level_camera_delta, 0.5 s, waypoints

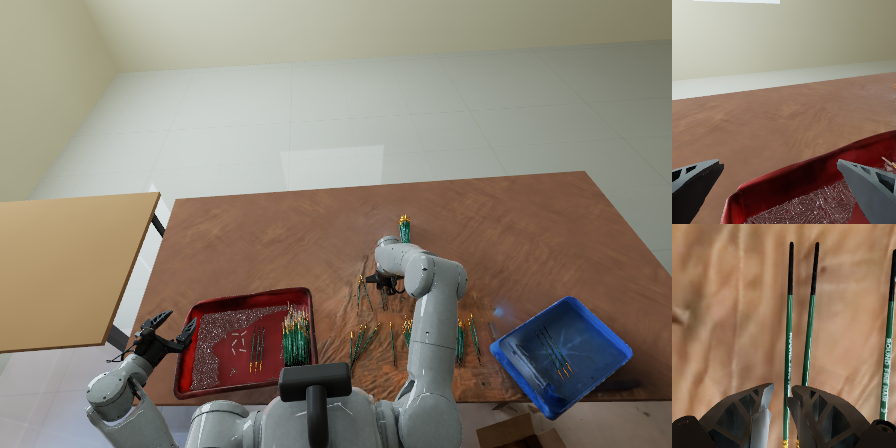R 146 1137 651, -1 100 9, -99 0 -11, 15. L -487 934 441, 28 28 92, 96 1 -30, 79. Camera 1152, -2 76 65, 100 3 0

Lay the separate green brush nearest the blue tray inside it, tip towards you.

R499502501501500500485
